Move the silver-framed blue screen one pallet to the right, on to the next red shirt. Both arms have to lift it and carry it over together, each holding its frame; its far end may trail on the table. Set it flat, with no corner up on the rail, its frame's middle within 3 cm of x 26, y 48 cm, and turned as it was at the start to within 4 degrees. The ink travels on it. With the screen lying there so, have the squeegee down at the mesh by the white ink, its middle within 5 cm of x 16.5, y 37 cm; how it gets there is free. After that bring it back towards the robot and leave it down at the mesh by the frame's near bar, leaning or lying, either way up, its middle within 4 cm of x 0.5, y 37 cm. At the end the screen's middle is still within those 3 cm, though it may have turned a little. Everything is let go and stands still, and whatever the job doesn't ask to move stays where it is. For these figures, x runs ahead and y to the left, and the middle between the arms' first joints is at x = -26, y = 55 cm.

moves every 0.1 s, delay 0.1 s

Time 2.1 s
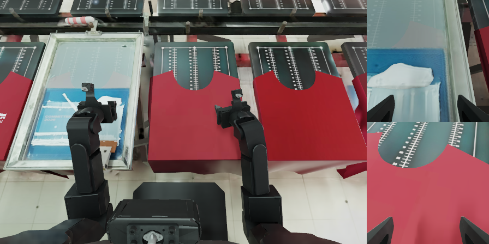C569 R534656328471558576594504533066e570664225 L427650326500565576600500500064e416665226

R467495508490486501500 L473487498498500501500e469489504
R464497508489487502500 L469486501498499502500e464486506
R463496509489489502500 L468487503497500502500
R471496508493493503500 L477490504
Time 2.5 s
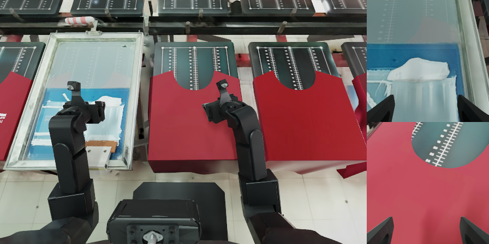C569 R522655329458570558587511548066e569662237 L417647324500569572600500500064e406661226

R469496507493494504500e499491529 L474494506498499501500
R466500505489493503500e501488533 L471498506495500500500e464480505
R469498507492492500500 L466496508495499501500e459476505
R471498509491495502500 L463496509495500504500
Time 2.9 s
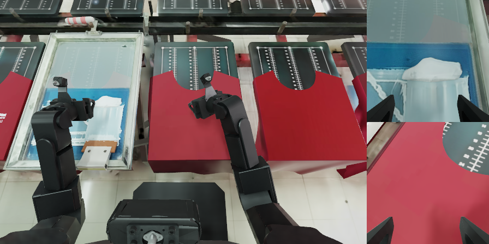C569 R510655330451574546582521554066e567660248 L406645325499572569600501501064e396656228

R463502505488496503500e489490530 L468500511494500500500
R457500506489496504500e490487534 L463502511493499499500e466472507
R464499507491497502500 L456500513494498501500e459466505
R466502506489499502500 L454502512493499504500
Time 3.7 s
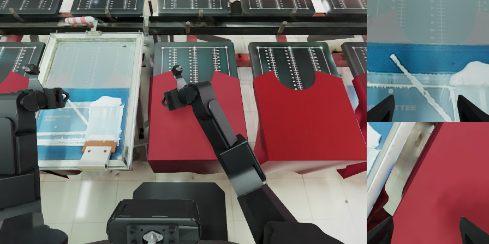C569 R486658331443579524577541548066e557654265 L385648332500581558600499500064e376638231

R471504505490503501500e485487522 L459508512494499500500
R474498504495500501500e495485523 L472504509497498500500
R481498507497501499500 L473506508497498500500e485477506
R479503506492505501500 L470509510496500500500e483473508
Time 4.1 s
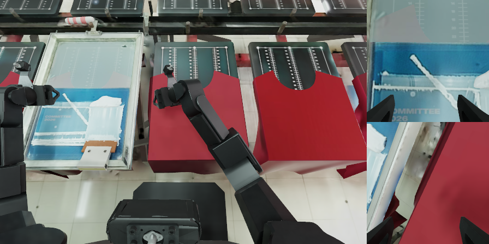C569 R478660332443580517578547540066e554650271 L374651335500584554600500500064e370631233

R471504504491505502500e482488518 L456509510494499502500
R477498504495502501500e493485520 L469503507497497500500
R484498507497503498500 L473507507496498499500
R480502507494507500500 L470511509496500499500
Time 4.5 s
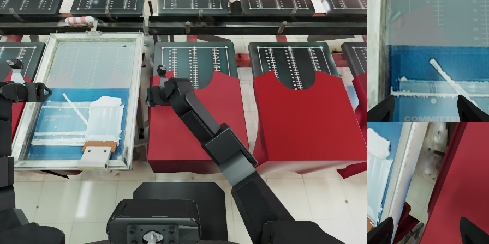C569 R470662333443581513581552528066e548647276 L364655339500587549600502498064e366623238

R471503503492506502500e480487515 L458509512496497499500
R479499503495503501500e492484517 L469504505497497499500e494482512
R487499507497503498500 L471506505497497499500e495483513
R486501507495506500500 L472509505496499500500
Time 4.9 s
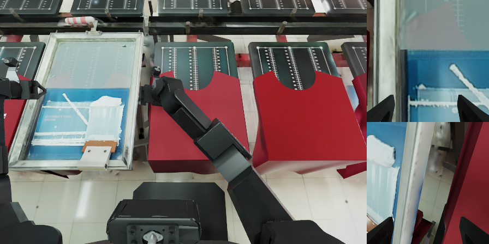C569 R463664334443582510582555517066e544644279 L354658343501589546600500498064e365619243

R481502503494505501500e486488512 L469508507497497500500
R481498503495504501500e490486514 L474507506498498500500
R491497508499503498500 L481508503497498499500
R491497506498503500500 L484505503498498499500
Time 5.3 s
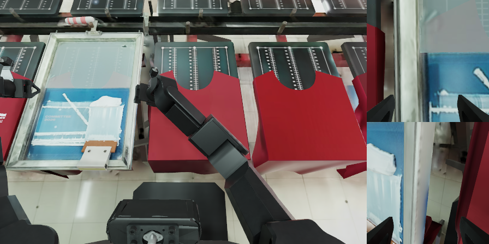C569 R458665335443582508582557507066e540641282 L344661345499590543600501500064e365614249

R489498501497502500500 L488504504
R490498502e497489510 L492505503498499499500
R492496504499502501500e500487511 L494505504
R498496507 L496504506
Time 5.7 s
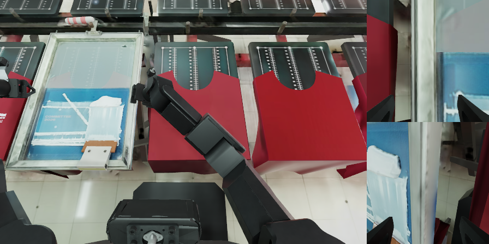C569 R453666333442581506581558503066e538640283 L339662345498591541600502500064e365612252

R499498506499502499500 L497504505
R498500505 L497505503
R497498505 L499503503
R496495504 L502501504
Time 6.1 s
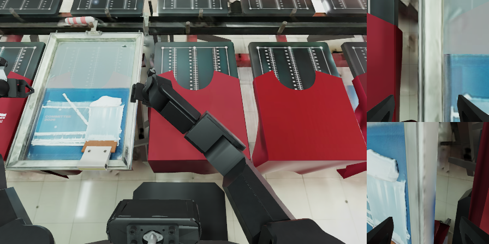C569 R454668334443582506582557500066e538639284 L337663346498591541600501501064e366610254

R496493503 L503500504
R496493504 L504500504
R496493504 L504501504
R497495502 L504501504
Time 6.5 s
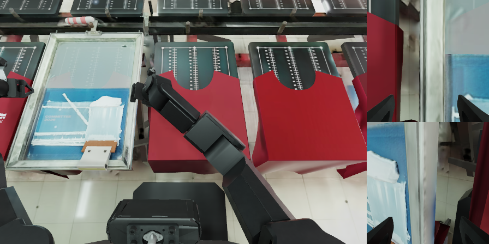C569 R453667335443582507582557501066e537638285 L337663346499591541600501501064e366610255

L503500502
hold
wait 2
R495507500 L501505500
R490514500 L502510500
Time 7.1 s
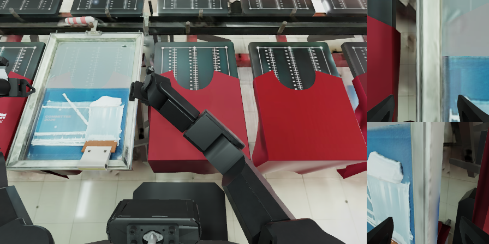C569 R452666336443582508582557501066e536638285 L338663347499591542600501501064e366610255

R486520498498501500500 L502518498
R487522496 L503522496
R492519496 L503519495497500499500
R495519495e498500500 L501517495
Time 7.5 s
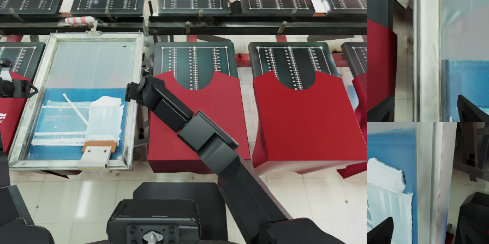C569 R447670337443582509582557502066e532637285 L339667348499591542600500500064e367611256

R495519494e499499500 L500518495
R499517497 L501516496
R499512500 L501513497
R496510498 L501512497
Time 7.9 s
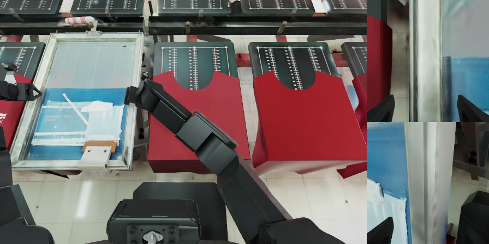C569 R445676336443582508582557500066e531637285 L339672347500591541600500500064e368612257

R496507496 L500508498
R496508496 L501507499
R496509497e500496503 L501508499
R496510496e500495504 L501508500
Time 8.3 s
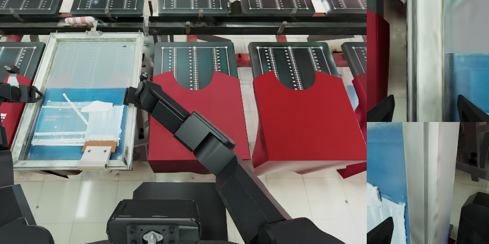C569 R443677335442581507581558500066e530637285 L339675346500591541600500500064e368612258

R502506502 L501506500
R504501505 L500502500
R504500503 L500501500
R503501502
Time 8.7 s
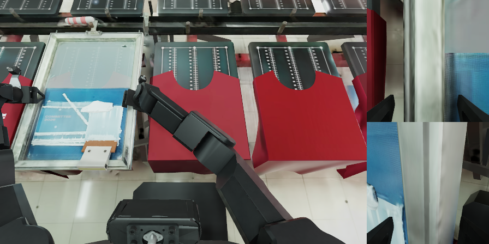C569 R442679335443582506582558500066e529636286 L339676347500591541600500500064e369612259

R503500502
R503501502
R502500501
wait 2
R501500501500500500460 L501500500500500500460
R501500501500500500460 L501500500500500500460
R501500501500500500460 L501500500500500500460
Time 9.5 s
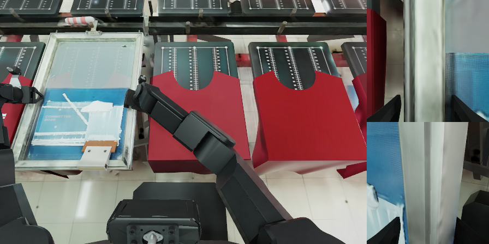C569 R443680335443582506582557500038e529636286 L338676346499591540600500501034e369612259

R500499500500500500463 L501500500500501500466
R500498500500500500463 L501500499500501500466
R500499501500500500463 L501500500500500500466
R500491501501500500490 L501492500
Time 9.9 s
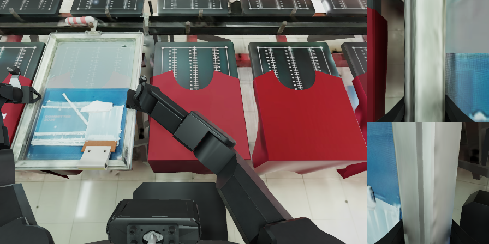C569 R443680335443582506582557500038e530636286 L338676346499591540600500501035e369613258

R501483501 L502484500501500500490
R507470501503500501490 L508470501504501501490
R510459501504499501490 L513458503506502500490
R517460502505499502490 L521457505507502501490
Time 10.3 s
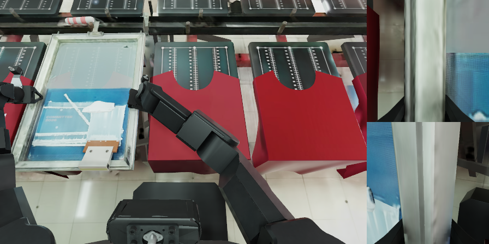C569 R448676333445584505584555498039e535636287 L343674344501593536600499501035e368615254

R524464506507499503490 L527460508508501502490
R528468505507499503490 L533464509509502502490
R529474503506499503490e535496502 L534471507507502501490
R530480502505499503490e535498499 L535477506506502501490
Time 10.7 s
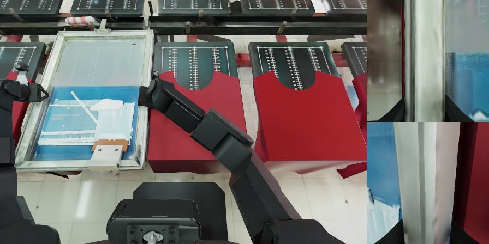C569 R459671333446584507584555499038e545636287 L354668344500592539600500501035e368620248

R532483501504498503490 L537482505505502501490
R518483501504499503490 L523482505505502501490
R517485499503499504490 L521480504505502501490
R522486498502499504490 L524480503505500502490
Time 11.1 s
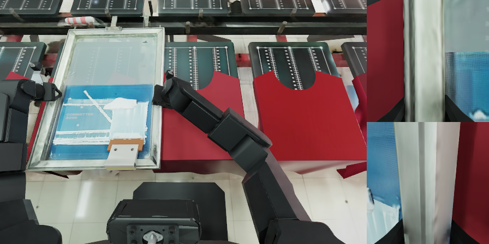C569 R472669333446584508584554500038e559635285 L368667344501592539600499501035e371626246

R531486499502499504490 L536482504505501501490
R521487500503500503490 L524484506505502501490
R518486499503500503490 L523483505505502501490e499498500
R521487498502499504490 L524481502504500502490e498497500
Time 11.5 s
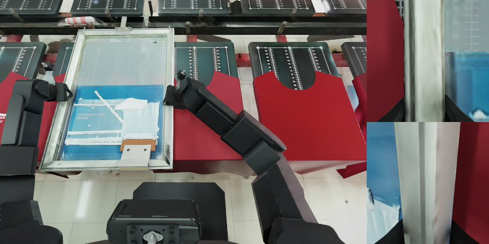C569 R484669333446584508584554499038e569635282 L379668344501592539600499501035e373630247

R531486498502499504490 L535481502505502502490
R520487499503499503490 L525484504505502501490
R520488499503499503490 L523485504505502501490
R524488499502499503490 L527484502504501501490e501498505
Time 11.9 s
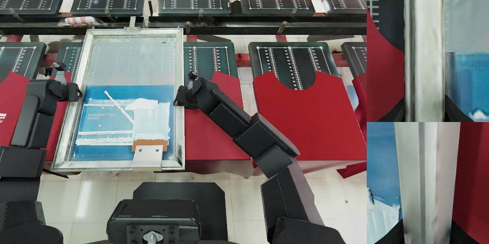C569 R495669333446584508584555500038e578635278 L390667343501592540600499501035e375631248

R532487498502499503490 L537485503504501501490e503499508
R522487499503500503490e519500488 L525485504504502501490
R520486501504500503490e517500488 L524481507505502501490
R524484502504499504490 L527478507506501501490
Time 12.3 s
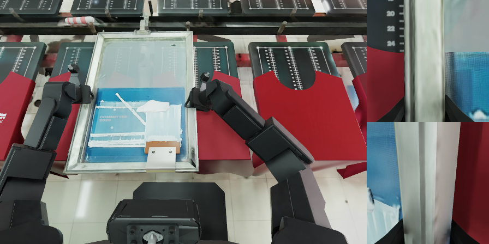C569 R506671331445584507584555499038e586634274 L402668341500593538600499501035e377633250

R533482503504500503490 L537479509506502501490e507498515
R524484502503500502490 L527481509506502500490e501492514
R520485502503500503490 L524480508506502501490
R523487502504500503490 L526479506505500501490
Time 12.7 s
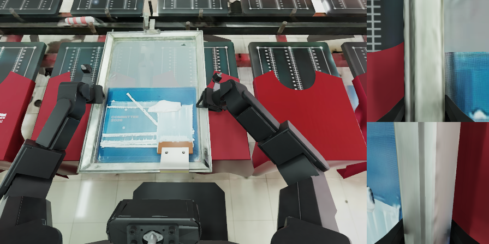C569 R518670330445584507584555499038e594632268 L413668341500592539600499501035e381634254

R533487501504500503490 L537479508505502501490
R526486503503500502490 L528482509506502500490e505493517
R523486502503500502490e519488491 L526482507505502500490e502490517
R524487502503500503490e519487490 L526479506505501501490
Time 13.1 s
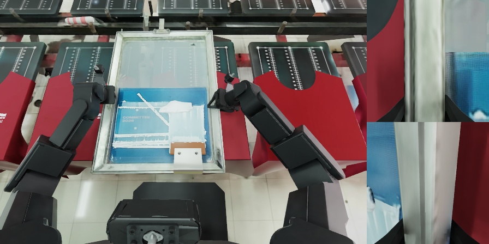C569 R529669330445583507584555499038e601629264 L425668341501592539600499500035e385635258

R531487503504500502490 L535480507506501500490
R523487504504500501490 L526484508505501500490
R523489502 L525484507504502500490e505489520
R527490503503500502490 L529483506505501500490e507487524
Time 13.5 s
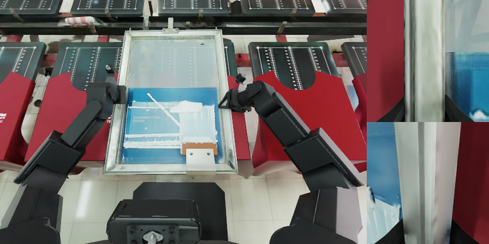C569 R540669329445583508583555499038e608624259 L436667341500592539600500501035e390636264

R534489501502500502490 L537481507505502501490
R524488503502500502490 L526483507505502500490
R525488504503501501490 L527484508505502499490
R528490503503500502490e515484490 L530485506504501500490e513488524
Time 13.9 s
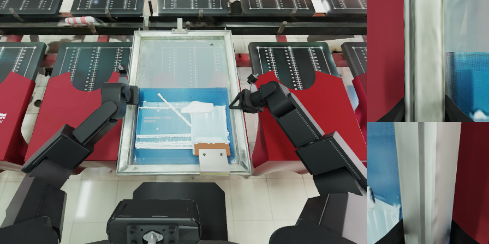C569 R551669329444583507583556499038e613621255 L447666340500592540600500500035e395634271

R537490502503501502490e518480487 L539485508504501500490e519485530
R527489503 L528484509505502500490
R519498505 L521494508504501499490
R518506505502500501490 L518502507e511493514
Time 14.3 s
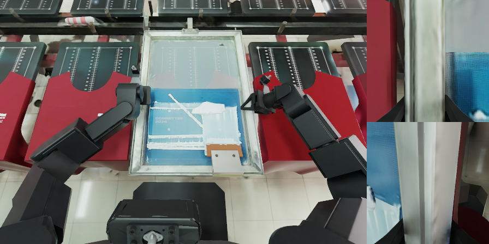C569 R562669328444582508583556500038e617617251 L458666340500591541600500500035e400632277

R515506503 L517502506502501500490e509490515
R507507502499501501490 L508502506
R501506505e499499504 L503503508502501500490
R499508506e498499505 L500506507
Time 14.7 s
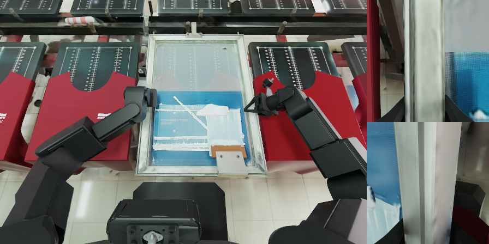C569 R566675328443582507582557498038e617617251 L462671341500591541600501498035e403632279

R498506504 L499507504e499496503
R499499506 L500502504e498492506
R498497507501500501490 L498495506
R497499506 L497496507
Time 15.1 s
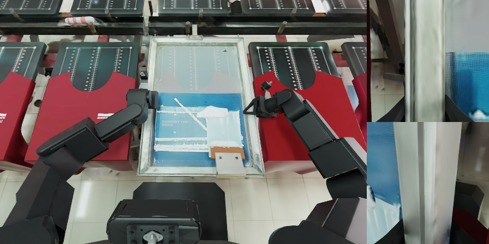C569 R567678327444583507583556498038e617617252 L463676341500592540600500499035e403632279

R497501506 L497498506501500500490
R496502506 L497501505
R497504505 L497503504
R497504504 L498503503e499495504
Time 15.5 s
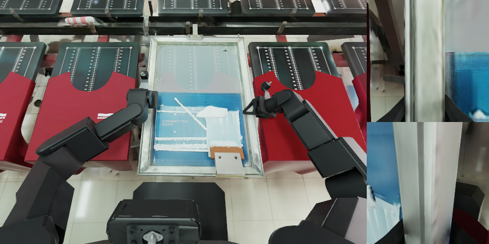C569 R567679328443582507582557499038e616618252 L463676342501591541600500498035e403632279

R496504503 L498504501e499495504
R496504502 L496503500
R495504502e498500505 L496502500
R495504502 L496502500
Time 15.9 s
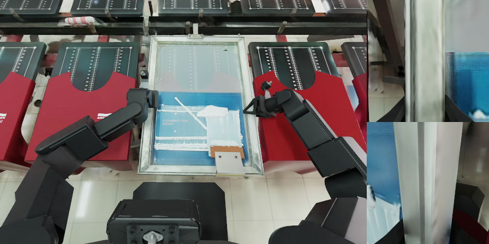C569 R567679328443582507582557499038e616618252 L463676342501591541600499498035e403631280

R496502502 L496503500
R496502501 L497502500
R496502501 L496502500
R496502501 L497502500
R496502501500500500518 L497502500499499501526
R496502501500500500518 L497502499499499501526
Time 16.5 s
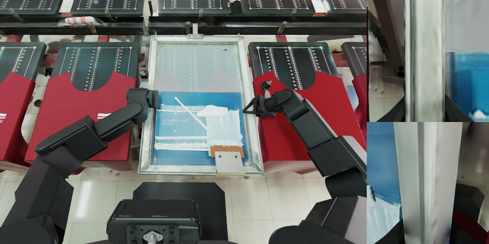C569 R567679329443582507582557499039e616617253 L463676342501591541600500498036e403631280

R496502501500500500517 L497502500499499501523
R496503500 L497500501500499500506
R496503499 L498500501
R497502500
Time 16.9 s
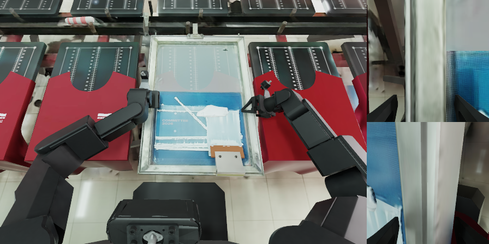C569 R566679329443582508582557499055e616617253 L463677342500591541600500498058e403631280

hold
R504491499 L499491500
R509481497501500499500 L498482500
R510467491508501495500 L499470502
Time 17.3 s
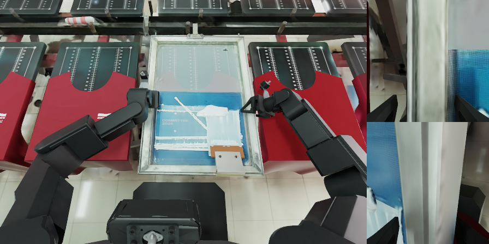C569 R566679328443582507582557498055e618615251 L462675342500592539600500500058e403629281

R512458485513502491500 L498463501502502500500
R504463477515499490500 L497468501503502500500
R494478471514498491500 L497476500504502500500e490477509
R488489467512499491500 L497485497e491479508
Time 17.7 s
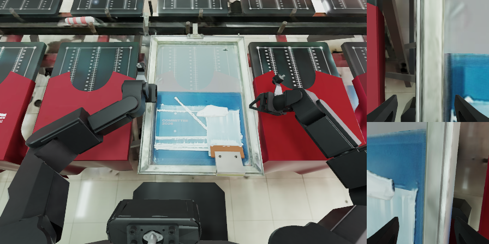C569 R569664325455585528589545505055e624608243 L462666342502592539600498500058e401623284

R489490468513500490500 L495486498502502502500
R487488470513499490500 L496489498
R487490469512499490500 L497492496
R484491468513499492500 L496492496e492486503
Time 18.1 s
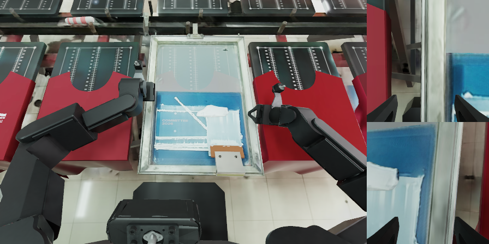C569 R567659318470583548595529508055e627604236 L460662341500592539600500499058e399618286

R484493465513499492500 L496491498e492484504
R482496460512500493500 L496488500503502501500
R478496457512501495500e499512485 L497491498
R476498454510501496500e497518484 L497494496
